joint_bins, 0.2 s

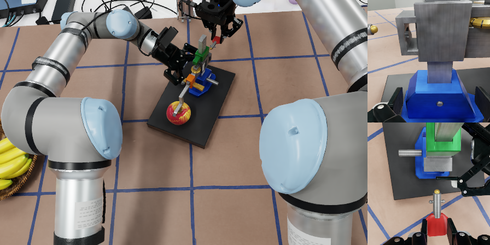R joints 99 -43 48 -93 -88 220, 762 -105 159, -5 5 -100, 52 85 2, 28. L joints -95 -156 -41 -127 32 148, 674 -46 77, -50 -81 -31, -85 53 0, 89. Camera 171 -20 808, 41 4 -91, -2 -100 -5

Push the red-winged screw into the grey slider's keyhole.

128 128 128 128 128 128 0 128 129 126 130 127 127 139
